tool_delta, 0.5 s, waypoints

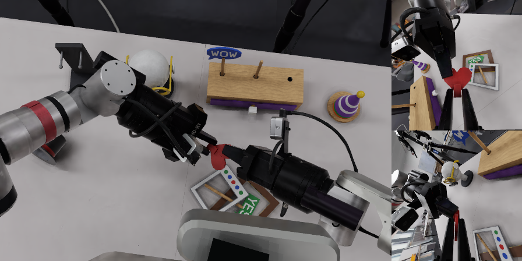R 70 793 153, -80 37 48, 48 87 12, 5. L 23 806 173, 78 55 -30, -56 41 -72, 14. Camera 934, 0 97 24, 100 0 0

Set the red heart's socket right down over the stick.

R500500500498500501495 L499500500500500500519
